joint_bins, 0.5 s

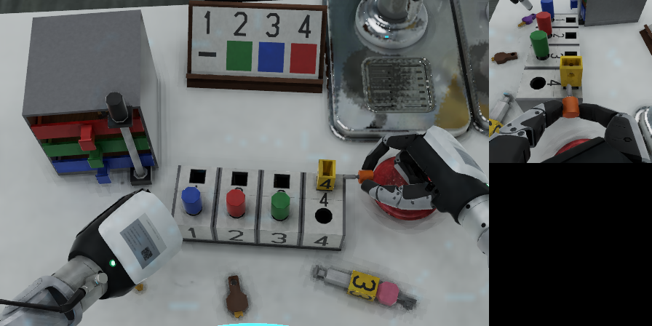R joints -16 -36 3 37 -11 -26 23, 376 -140 88, 5 86 -51, 100 -6 0, 15, tips 11 117 166, 7 153 174, -1 112 105, -22 117 102, -41 128 102. L joints 12 62 -12 -30 76 -15 -13, 273 158 69, 16 19 -97, 68 -73 -3, 40, tips 13 106 164, 20 168 177, 17 111 102, 38 117 97, 57 126 93. Camera -18 -4 843, 48 3 -88, 2 -100 -3

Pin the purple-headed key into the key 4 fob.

128 128 128 128 128 128 128 0 128 128 128 128 128 128 128 128 128 128 128 128 128 128 128 114 120 127 134 122 134 105 128 128 128 128 128 128 128 128 128 128 128 128 128 128 128 128
